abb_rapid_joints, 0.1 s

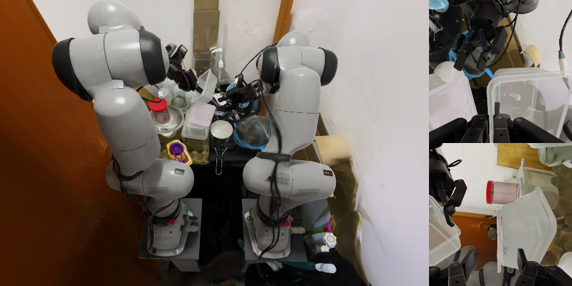R joints -5 40 -2 -103 60 68 -67, 462 2 240, -49 87 0, 11 7 -99, 61. L joints -6 3 18 -122 -45 85 55, 434 87 345, -31 -79 -53, -33 -44 84, 7. Camera -309 -5 959, 60 3 -80, 2 -100 -2
T_ROB_R: MoveAbsJ [-4.7,40.4,-1.7,-102.9,60.2,68.2,-67.0], vmax, fine, tool0;
T_ROB_R: g_MoveTo 60.6;
T_ROB_L: MoveAbsJ [-6.3,2.8,18.3,-121.7,-45.2,84.9,55.1], vmax, fine, tool0;
T_ROB_L: g_MoveTo 7.1;

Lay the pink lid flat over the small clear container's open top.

T_ROB_R: MoveAbsJ [-4.1,39.5,-1.3,-104.3,60.9,69.2,-67.1], vmax, fine, tool0;
T_ROB_R: g_MoveTo 60.3;
T_ROB_L: g_MoveTo 0.0;
